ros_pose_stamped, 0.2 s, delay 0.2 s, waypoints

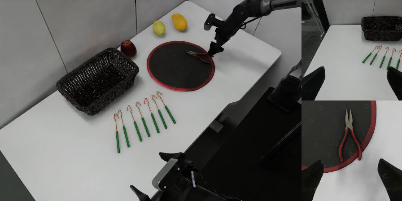R 333 -289 98, 30 6 -95, 33 -94 5, 88. L 110 323 251, 88 8 -47, 7 -100 -3, 100. Camera -14 451 839, 38 -39 -84, -71 -71 1
right_pose: {position: {x: 0.3329, y: -0.2891, z: 0.0978}, orientation: {x: -0.974, y: -0.168, z: -0.154, w: 0.002}}
right_gripper: {position: 0.0884}
left_pose: {position: {x: 0.1102, y: 0.3234, z: 0.2507}, orientation: {x: -0.856, y: -0.023, z: -0.516, w: 0.032}}
left_gripper: {position: 0.0998}

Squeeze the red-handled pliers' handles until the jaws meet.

right_pose: {position: {x: 0.3445, y: -0.2880, z: 0.0722}, orientation: {x: -0.979, y: -0.172, z: -0.112, w: 0.012}}
right_gripper: {position: 0.0880}
